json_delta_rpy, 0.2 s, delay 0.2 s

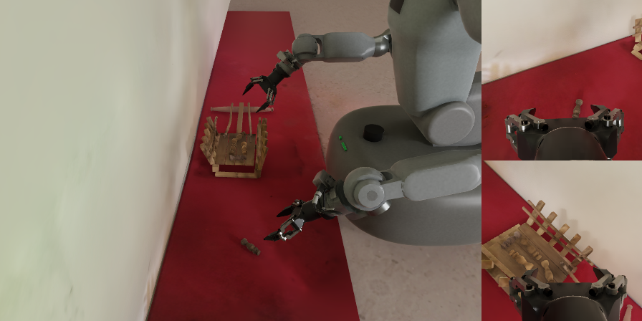R 491 -322 213, 68 10 -73, 55 -73 41, 97. L 423 309 165, 67 -26 -70, -39 -92 -3, 97. Camera 485 1060 920, 2 -81 -58, -100 -3 0

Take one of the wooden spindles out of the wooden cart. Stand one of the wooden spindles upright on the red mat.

{"right": {"position": {"x": 15.6, "y": 6.5, "z": -9.4}, "rotation": {"roll": -5.5, "pitch": 2.8, "yaw": 5.0}}, "left": {"position": {"x": 0.5, "y": -4.7, "z": -11.8}, "rotation": {"roll": 0.7, "pitch": 1.6, "yaw": -2.0}}}
